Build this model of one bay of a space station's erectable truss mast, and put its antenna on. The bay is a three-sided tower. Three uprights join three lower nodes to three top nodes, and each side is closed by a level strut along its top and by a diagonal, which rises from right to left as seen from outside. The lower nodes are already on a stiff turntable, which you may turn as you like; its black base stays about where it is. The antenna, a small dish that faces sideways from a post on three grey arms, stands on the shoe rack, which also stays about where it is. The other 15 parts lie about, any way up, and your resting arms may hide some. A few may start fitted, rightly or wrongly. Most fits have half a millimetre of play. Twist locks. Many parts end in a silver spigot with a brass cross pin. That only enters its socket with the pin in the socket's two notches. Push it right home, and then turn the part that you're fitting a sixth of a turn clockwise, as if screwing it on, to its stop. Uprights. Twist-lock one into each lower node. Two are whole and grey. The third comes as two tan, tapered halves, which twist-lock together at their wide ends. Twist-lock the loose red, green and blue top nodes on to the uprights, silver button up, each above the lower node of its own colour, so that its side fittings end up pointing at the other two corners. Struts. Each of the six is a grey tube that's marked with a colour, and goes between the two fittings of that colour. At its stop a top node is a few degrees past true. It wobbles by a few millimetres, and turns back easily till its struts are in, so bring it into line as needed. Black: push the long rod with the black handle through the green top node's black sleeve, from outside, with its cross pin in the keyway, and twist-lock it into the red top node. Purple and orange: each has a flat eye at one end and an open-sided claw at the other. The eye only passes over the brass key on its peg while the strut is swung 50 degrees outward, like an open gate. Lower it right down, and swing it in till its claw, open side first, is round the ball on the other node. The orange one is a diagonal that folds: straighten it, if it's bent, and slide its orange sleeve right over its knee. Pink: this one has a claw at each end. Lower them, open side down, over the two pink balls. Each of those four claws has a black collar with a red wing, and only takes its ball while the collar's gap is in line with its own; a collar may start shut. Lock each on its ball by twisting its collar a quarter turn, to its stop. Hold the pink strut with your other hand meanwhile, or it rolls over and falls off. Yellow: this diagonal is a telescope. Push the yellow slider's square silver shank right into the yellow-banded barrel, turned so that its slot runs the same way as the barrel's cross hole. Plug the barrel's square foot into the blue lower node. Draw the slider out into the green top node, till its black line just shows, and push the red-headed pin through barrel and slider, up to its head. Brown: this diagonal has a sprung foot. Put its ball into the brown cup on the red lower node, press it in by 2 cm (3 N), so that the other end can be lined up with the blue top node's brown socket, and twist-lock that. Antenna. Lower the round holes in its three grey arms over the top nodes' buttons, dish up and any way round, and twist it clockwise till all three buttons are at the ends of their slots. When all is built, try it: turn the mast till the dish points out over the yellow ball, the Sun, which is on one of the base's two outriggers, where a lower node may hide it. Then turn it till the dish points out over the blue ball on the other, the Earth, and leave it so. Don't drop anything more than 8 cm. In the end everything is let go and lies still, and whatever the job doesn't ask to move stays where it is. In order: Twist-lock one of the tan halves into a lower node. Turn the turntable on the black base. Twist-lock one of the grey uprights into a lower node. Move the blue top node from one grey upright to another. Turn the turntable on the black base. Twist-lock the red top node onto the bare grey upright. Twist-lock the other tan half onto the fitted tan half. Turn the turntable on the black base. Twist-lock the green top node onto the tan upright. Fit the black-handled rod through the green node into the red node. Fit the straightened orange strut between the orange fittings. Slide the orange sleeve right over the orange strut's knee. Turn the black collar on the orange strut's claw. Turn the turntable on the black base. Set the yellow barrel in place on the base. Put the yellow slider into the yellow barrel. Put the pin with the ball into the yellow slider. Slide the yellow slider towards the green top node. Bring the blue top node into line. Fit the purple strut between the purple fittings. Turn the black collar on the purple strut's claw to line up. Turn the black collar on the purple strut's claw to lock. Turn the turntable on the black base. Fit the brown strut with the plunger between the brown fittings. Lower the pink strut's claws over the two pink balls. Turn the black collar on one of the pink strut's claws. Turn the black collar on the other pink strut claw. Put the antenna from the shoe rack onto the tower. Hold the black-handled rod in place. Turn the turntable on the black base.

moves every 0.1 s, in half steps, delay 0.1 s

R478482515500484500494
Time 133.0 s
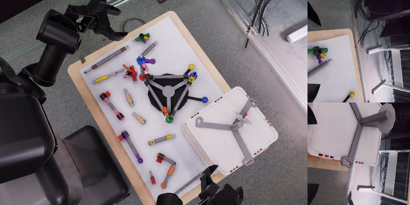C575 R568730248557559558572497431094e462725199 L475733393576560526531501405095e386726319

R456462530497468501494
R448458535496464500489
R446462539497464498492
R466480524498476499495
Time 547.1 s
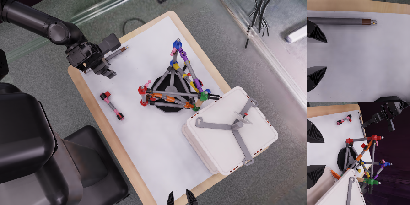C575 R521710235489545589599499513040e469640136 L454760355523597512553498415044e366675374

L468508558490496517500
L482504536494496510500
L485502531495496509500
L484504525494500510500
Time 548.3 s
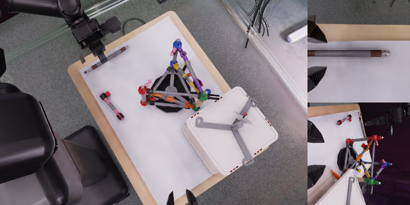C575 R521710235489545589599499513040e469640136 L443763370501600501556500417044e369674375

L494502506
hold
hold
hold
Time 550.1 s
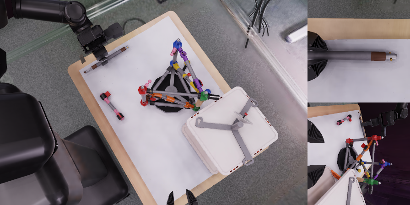C575 R521710235489545589599499513040e469640136 L443775370500600499556499417016e372679374

L498458499
L503446502
L505446503
L503468502
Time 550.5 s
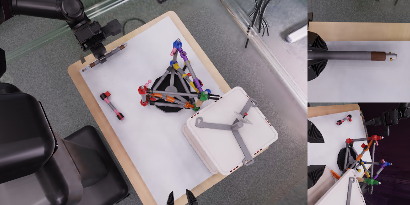C575 R521710235489545589599499513040e469640136 L442768370499600499556499417016e370676375

L503488504
hold
hold
L521476491493502484490
L542456482486504472490
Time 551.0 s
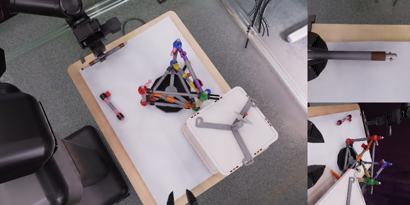C575 R521710235489545589599499513040e469640136 L443765369502600498556497417016e369674375

L547450485486506467490
L545454481484506466490
L544458483484504468490
L544460483485504469490
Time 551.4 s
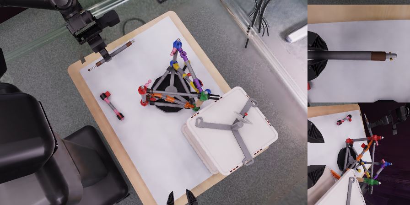C575 R521710235489545589599499513040e469640136 L453755365525596485549474417016e364668375

L546464480484504466490
L543468480484504466490
L541474479485506469490
L541476479485506469490
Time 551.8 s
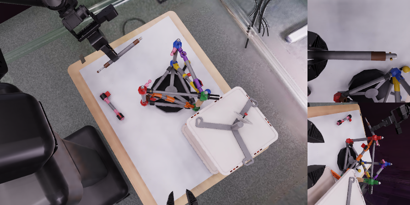C575 R521710235489545589599499513040e469640136 L463747361547584473537453420016e360663375

L544478479484504468490
L541482479484504468490
L541488479483504470490
L541490479483504470490
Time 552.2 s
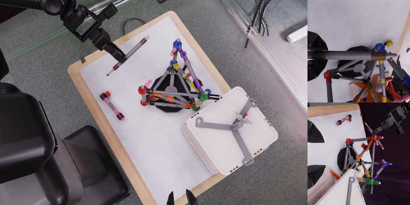C575 R521710235489545589599499513040e469640136 L473742357565566462521437425016e360663374

L544492479484504468490
L544496479484504468490
L542498478482506467490
L543500480482504467490
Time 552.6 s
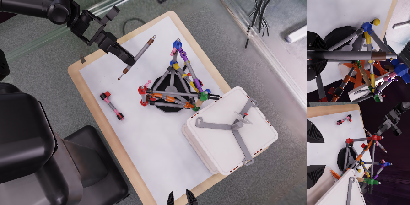C575 R521710235489545589599499513040e469640136 L483739353577543452500425433016e362671373

L545504481483504470490
L543506480483504470490
L545506481484504468490
L543510480484504468490
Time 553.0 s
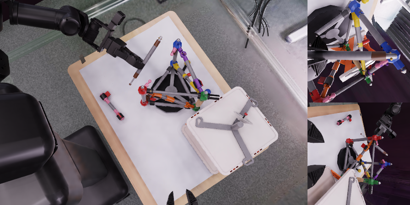C575 R521710235489545589599499513040e469640136 L492738348582517445479420444016e369684370

L541510484484502471490e552562476
L535510490486502476490e549548477
L528508491490502481490
L516506495495500488490
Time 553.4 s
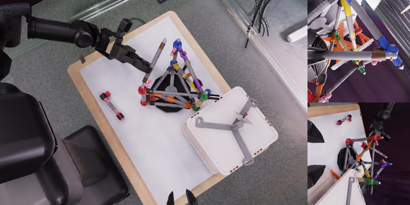C575 R521710235489545589599499513040e469640136 L500739345582494442461420453016e378696365

L514504496496500491490
L515504497496502491490
L516504493494502490490
L514504496496500491490
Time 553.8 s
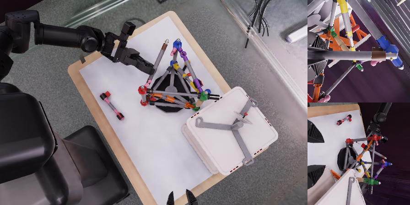C575 R521710235489545589599499513040e469640136 L503740344580486442455422457016e383701362

L512504495498500492490
L512502495496502491490
L512502495495502493490
L509504496
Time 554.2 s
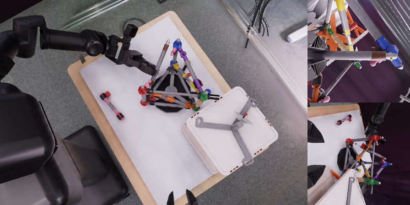C575 R521710235489545589599499513040e469640136 L505740343578479442450424460016e388704360

L504502497
hold
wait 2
L500502496501500498490
L498506492
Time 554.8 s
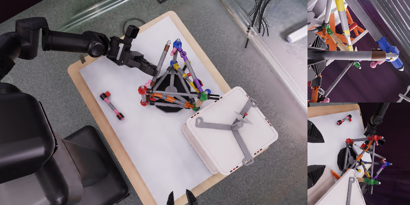C575 R521710235489545589599499513040e469640136 L506741342578478442449424460016e389706359

L497508489501498498490
L495510488
L495508488
L496508491
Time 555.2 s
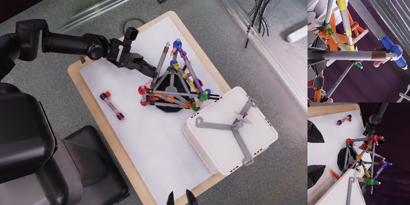C575 R521710235489545589599499513040e469640136 L505742341579477442448425459016e389706358

L495508493
L494508490
L494510490
L492510489
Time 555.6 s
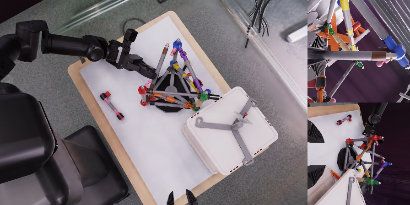C575 R521710235489545589599499513040e469640136 L505743340579477443448425459016e388707357

L493510487
L494512485502502501490
L495512484
L496512486501502503490
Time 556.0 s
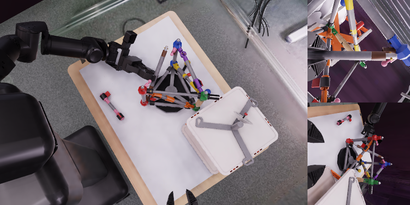C575 R521710235489545589599499513040e469640136 L504744338578478442448425458016e388707357

L496512486
L497512485501504503490
L497512485
L499510486503506504490
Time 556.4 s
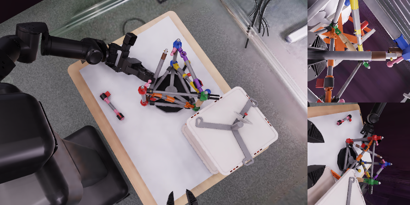C575 R521710235489545589599499513040e469640136 L503746336578479441448425459016e388708356

L501508487503506504490
L504506489503508506490
L507506488506514510490
L509502491508514511490
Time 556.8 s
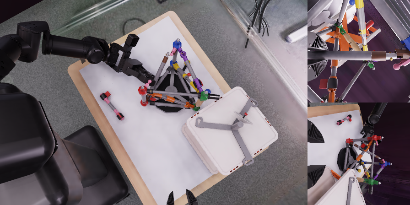C575 R521710235489545589599499513040e469640136 L503747334575483436449424460016e389707357

L506498497504508505490
L500502496
L498506495
L498506495
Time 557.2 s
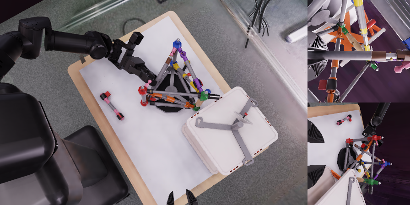C575 R521710235489545589599499513040e469640136 L505747334572486432449424460016e392705359

L498504495
L499504497
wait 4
L502498501
L503498504498498499490
L504496505
L506494506
L507492508
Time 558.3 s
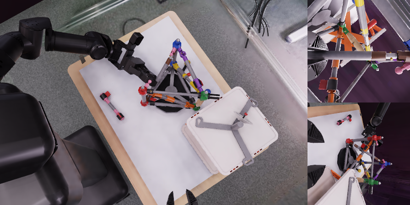C575 R521710235489545589599499513040e469640136 L504747333572486432449423461016e392705359

L509490509
L508490511
L509490512
L508490511
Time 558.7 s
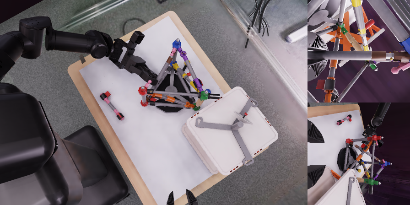C575 R521710235489545589599499513040e469640136 L505746334572486432449423461016e392705359

L508490511
L508490511
L508490511
L506492510
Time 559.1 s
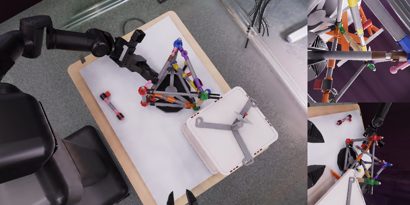C575 R521710235489545589599499513040e469640136 L506745335572486432449423461016e393704360

L504492509
L504492509
L504492509
L504492509
L505492507
L505492507
L504492509
L500500500500500500490
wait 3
L499498502497502496490
L498498503495506493490
L500500504498504495490
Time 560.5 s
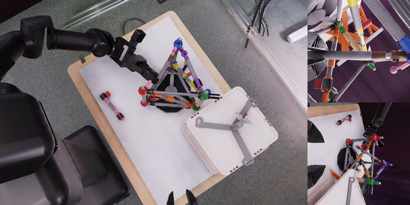C575 R521710235489545589599499513040e469640136 L506745335571485431448423463016e394705359

hold
L501500503504494505490
L501500503507490508490
L500498504505492507490
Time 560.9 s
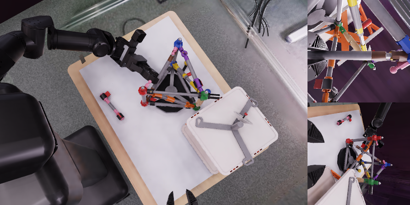C575 R521710235489545589599499513040e469640136 L506745336572486432449423462016e394704359

L498498503504494505490
L499498502502498501490
L498498503497502496490
L500498504496504495490
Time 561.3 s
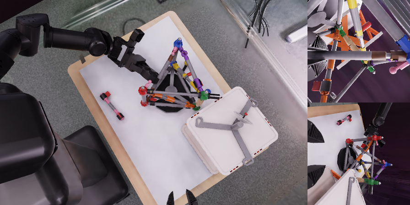C575 R521710235489545589599499513040e469640136 L506745336574490434452423458016e391703361

L502498505497504496490
L503496506
L505494507
L504492509
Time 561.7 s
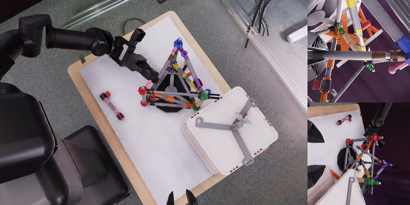C575 R521710235489545589599499513040e469640136 L507745336573488432450423461016e393704360

L505490512
L506490510
L506490510
L504490509
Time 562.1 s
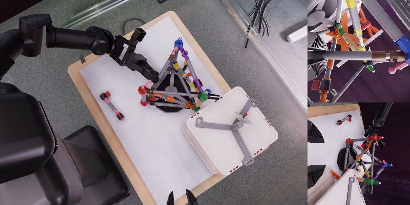C575 R521710235489545589599499513040e469640136 L507744336572488432450422461016e393704360

L504490509
L504490509
L504492509
L504490509
L504490509
L502494505
L501498503
L499500502
L497502498
L494506494
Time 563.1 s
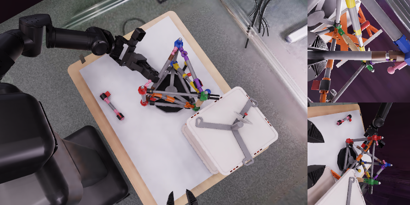C575 R521710235489545589599499513040e469640136 L507744336573488432450423460016e393704360

L495506493
L493508492
L491510491
L492510489
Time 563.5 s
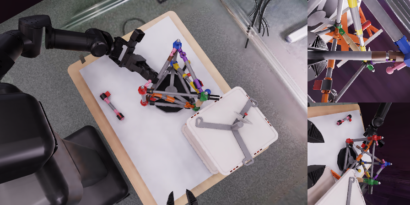C575 R521710235489545589599499513040e469640136 L506745336573487433450423460016e392704360

L493508492
L496506495
L497504496
L497504496
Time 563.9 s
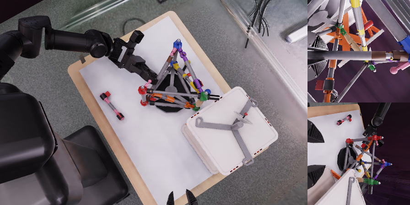C575 R521710235489545589599499513040e469640136 L505746335573487433450423460016e392705360

L497504496
L497504496
L497502496
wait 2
L501498503497504496490
L504494505496506495490
L507492508
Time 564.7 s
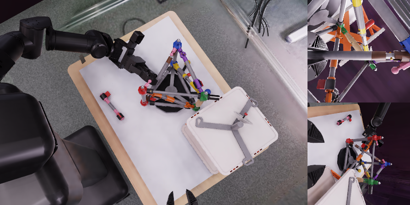C575 R521710235489545589599499513040e469640136 L505746335571485432448423462016e393705359

L508490511
L506490510
L508490511
L505492507
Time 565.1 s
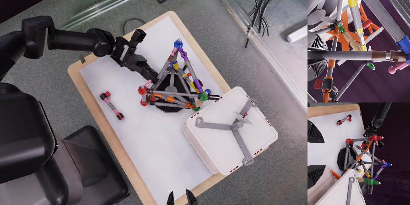C575 R521710235489545589599499513040e469640136 L506745336571485431447423463016e395705359

L504494505
L503496504
L503496504
L503496504
L501496503
L501496503
L501496503
hold
L500500500509490509490
L501504498516480520490
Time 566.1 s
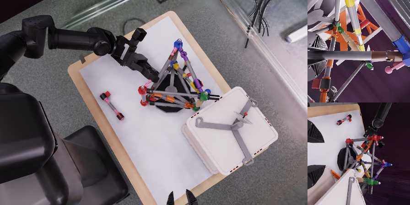C575 R521710235489545589599499513040e469640136 L507744337572486432449423462016e394704360

L498504499517478523490
L498504499517476523490
L500500500500500500490
L500500500500500500490
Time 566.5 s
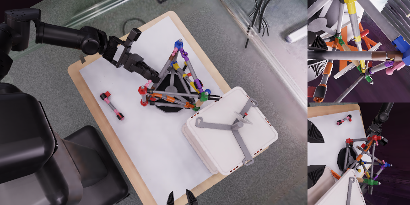C575 R521710235489545589599499513040e469640136 L507744336581502441465422449017e383699364

L505502503503494506490
L498500499
hold
hold
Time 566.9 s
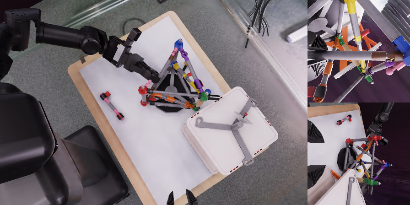C575 R521710235489545589599499513040e469640136 L507744337581504442466422448017e383699364

L499500502497504494490
L497498501491510488490
L499500502490514485490
L500500500490516485490
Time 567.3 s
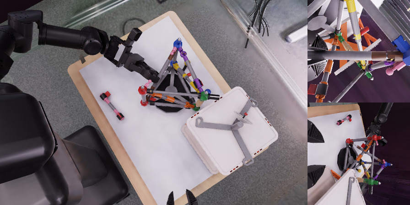C575 R521710235489545589599499513040e469640136 L507744337579497438460422453017e386701363

L503500502493510492490
L505498503
L504496505
L504496505
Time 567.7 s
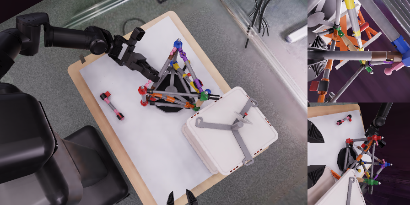C575 R521710235489545589599499513040e469640136 L507744337574490434453422458016e391703361

L503496504
hold
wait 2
L502498501507490508490
L503500502513482518490
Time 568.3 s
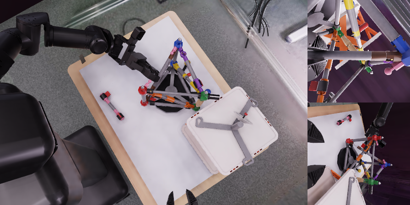C575 R521710235489545589599499513040e469640136 L507744337575492435455422457016e390702362

L502498501516478520490
L502500501516478520490
L502498501516478520490
L501500503515478522490
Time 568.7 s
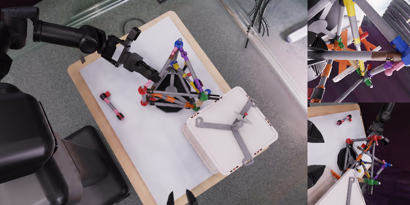C575 R521710235489545589599499513040e469640136 L508744337584511447474422443016e380697365

L501500503515478522490
L501498503516478520490
L501500503516478520490
L501500503516478520490
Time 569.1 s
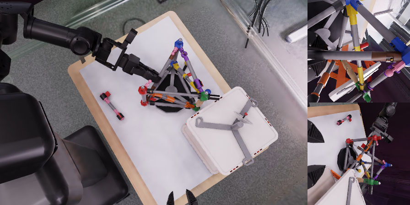C575 R521710235489545589599499513040e469640136 L508745338588530463496427432016e375693367

L501500503516478520490
L501500503516478520490
L503500504515478522490
L503500504515478522490
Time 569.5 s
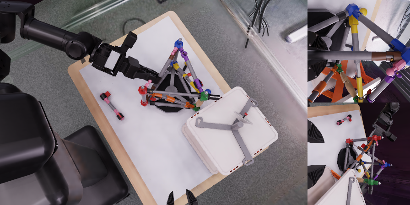C575 R521710235489545589599499513040e469640136 L508745338586548482519437425016e374692368

L503500504516478520490
L503500504516480520490
L503500502508488511490
hold
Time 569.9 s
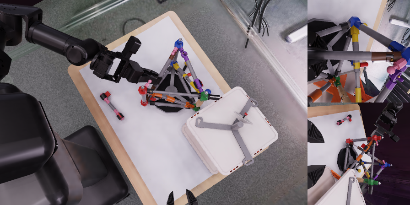C575 R521710235489545589599499513040e469640136 L508745338579561499538450422016e378695367

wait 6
L499498502
L496496503
L498496503500498500514
hold
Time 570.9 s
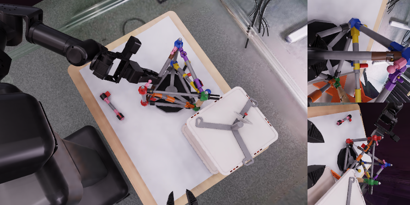C575 R521710235489545589599499513040e469640136 L507745338579562500539450423017e379695367

L502496501500500500496
L500498500500500500492
L500498500501500498492
hold
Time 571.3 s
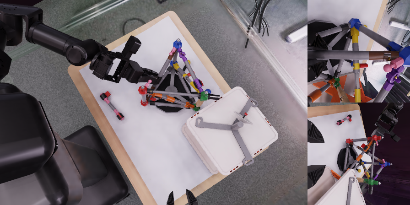C575 R521710235489545589599499513040e469640136 L507744339579562500539450423018e379695367

hold
hold
hold
L500502500500500500516
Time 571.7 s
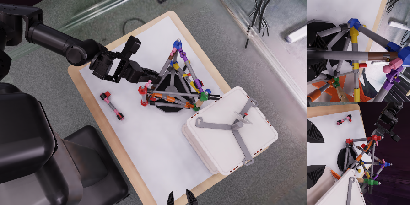C575 R521710235489545589599499513040e469640136 L507744339579561501539450423017e378695367

L500500500500500500516
L500500500500500500512
hold
hold
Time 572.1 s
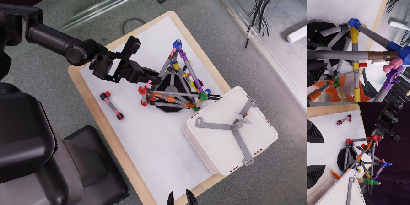C575 R521710235489545589599499513040e469640136 L507744339579561500539450423031e378694367

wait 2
L479486500
L461470501
L452462501
L453460499
